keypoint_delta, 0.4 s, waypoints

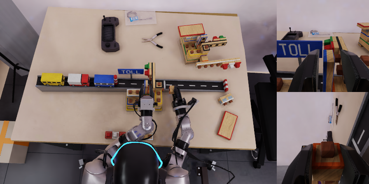R 173 899 345, -17 0 99, -1 100 0, 31. L 34 811 319, 1 -2 100, 100 0 -1, 28. Camera 985, 0 94 34, 100 0 0

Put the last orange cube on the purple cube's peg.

R488506504498531499499469499 L500500500496500500505500500
